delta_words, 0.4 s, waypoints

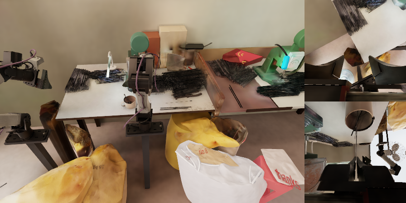R -158 665 854, -61 79 8, -17 -3 -99, 3. L -608 632 818, 30 65 70, 92 0 -39, 87. Camera 818, 0 68 73, 100 0 0

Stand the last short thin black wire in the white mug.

R left 23 up 8 near 3 tipaway 2 tipleft 7 close 3 L right 0 close 1
